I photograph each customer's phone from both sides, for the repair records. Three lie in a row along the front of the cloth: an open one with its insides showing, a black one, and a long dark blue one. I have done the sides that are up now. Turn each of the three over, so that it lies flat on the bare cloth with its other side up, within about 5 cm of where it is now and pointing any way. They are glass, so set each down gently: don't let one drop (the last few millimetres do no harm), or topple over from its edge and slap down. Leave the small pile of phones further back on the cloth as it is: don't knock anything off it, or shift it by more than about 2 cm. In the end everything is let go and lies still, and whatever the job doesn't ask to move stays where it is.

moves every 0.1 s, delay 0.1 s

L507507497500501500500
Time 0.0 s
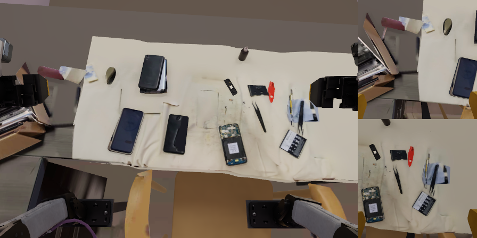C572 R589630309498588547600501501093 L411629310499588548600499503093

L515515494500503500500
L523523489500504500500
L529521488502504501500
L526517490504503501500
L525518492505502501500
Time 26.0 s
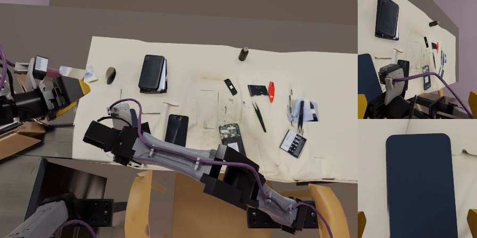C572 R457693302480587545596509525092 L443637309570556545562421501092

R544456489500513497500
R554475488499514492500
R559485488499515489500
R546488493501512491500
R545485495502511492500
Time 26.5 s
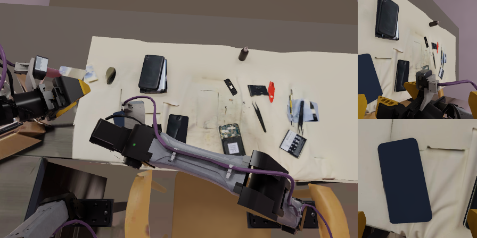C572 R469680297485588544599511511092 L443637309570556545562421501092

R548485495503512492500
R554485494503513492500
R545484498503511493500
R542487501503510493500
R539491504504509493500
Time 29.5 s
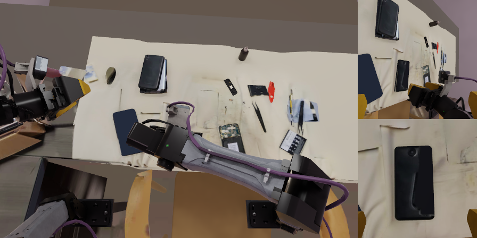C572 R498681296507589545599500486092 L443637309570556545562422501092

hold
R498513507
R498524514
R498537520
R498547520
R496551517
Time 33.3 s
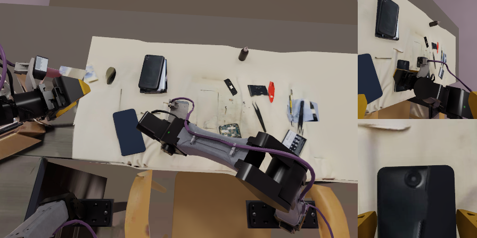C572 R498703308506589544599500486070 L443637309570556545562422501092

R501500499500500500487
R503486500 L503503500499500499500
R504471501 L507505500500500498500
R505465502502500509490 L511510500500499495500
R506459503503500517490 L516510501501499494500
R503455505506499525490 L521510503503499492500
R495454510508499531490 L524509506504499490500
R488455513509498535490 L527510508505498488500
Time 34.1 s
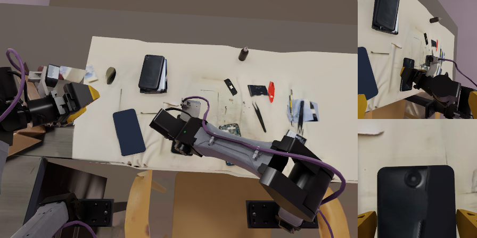C572 R507698306497591542598511484070 L448646307573553543557418506092

R485456515510497536490 L528509509505498486500
R485455516511497537490 L530506510506498485500
R483453517512496537490 L530503512507497485500
R484451518512496538490 L531501512508497485500
R484449519513496539490 L530500513509497485500
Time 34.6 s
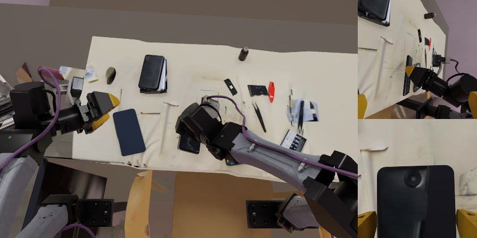C572 R511694307472585544590539482070 L459656307578545543546412508092

R485447519514496539490 L529499514509496485500
R485445519515495539490 L529498515509495485500
R485443520515495540490 L529498515509495485500
R485440520516495541490 L530499515508494485500
R486438521516496541490 L530498515508494485500
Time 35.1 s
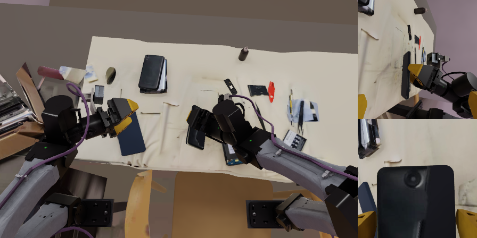C572 R516690310448571547572566481070 L471664307584533544532406509092

R487435521517495541490 L530495515509494484500
R486432522518495541490 L530492515510493483500
R485432523519495541490 L530489514511493482500
R482440518517494532490 L520481513511493485500
R478447514516494530490 L518477512512493485500
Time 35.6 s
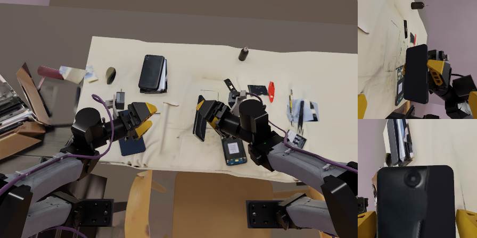C572 R518684316428545553543589483070 L483674308586524545521403512092

R475449511516494528490 L517476511512494485500
R475452510516495527490 L520485507509495487500
R480454507515496522490 L513486506507496489500
R481452506516496521490 L510481506508495490500
R481453504515496520490 L509480507508495490500
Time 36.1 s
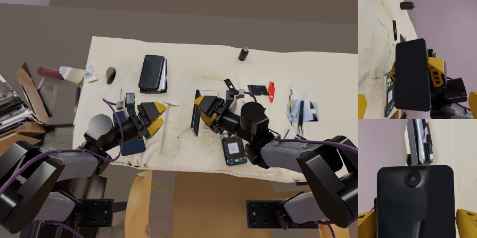C572 R514680319421526555522596486070 L490673310586512549510401507092

R480458502514495518490 L511484505506496491500
R482460500513495517490 L510487505505497492500
R483460500513496517490 L510485506506497491500
R484461500513496517490 L511484507506497491500
R484463500513496516490 L512483507506497491500
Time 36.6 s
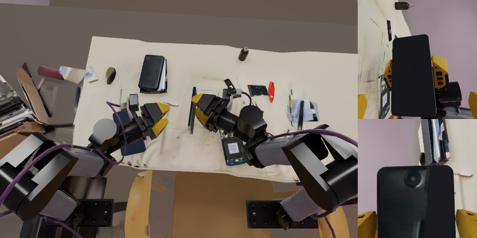C572 R510679320418517555512598488070 L493674310586509550507400507092

R487463500513497514490 L509480508507497492500
R489462500513497512490 L506479508507497493500
R491461501513497510490 L504480508507497493500
R492464501512498509490 L504482507506497494500
R492467501511498508490 L504483507506498494500
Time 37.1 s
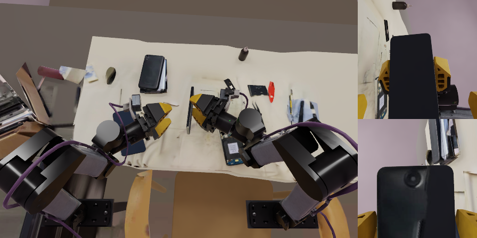C572 R509678320417511555506599489070 L494674310586507551504400506092

R492467501511498508490 L504484506505498495500
R493469501510498507490 L503486505505499495500
R495473502509498506490 L502490503504499497500
R496477503508499505490 L501495502
R497481502507499504490 L500498501
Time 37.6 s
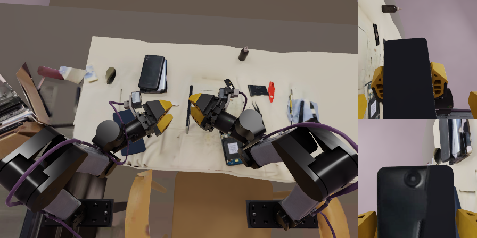C572 R507673320416504554501600495070 L495670312585500553500400501092

R498487501504499502490
R498493499
R499497499
hold
hold
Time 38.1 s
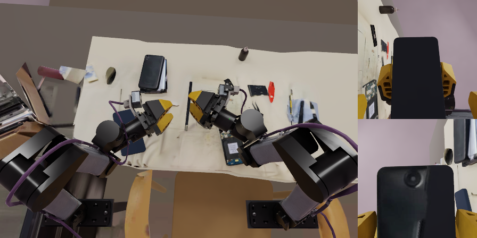C572 R507670320416500554499600499070 L495669312585500553499400501092

hold
R500502500
R500503500
R500504501
R500504501
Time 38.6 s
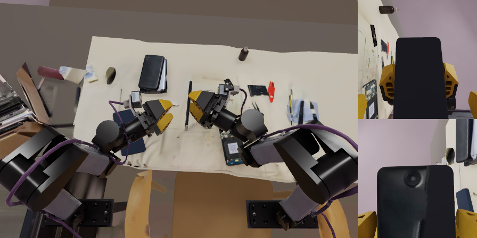C572 R507669320415499553499600499070 L495669312585500553499400501092

R500503500
R500503500
hold
hold
hold
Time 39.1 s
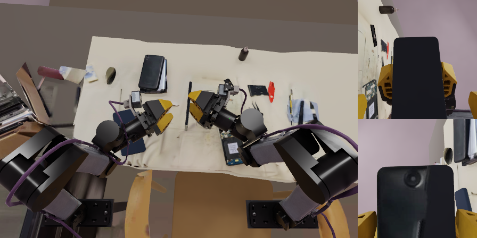C572 R507670320415500553499600498070 L495669312585500553499400501092

R495500495500498500490 L505501494500502500500
R490500492500497500490 L508500490500504500500
R490500491500496500490 L509500489500504500500
R491500492500497500490 L509499489500505500500
R493500494500498500490 L508499490500504500500
R493500493500497500490 L508499490500504500500
R493500494 L508499489500504500500
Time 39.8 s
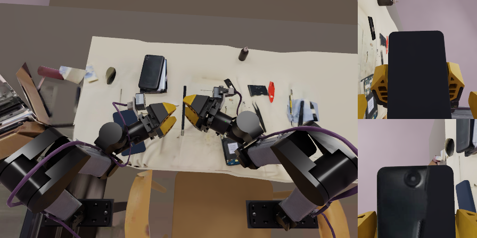C572 R503670316413500549499600498070 L498669309587500549499400501092

R496500496 L506500492500504500500
R495500496500498500490 L506500492500504500500
R495500496 L506500491500504500500
R496500496 L506500490500504500500
R497500497 L505500492500503500500
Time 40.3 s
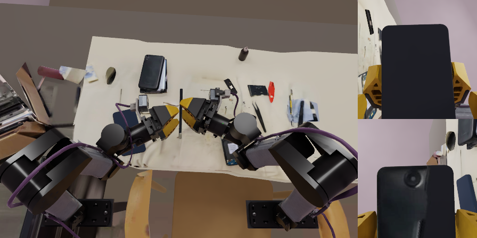C572 R500670314411500546499600498070 L500669307588500547499400501092

L503500494
R502500501 L502500495
R502500502 L502500496
R502500501 L501500496
R501500501 L501500497
L500500497
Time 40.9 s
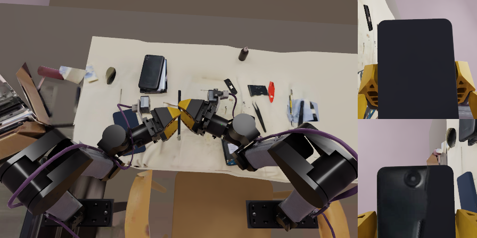C572 R500670313411500545499600498070 L501669306589500545499400501092

L500500498
L500500498
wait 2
L500500499500501500463
L500500499500501500463
L500500499500500500481
L500500499500500500485
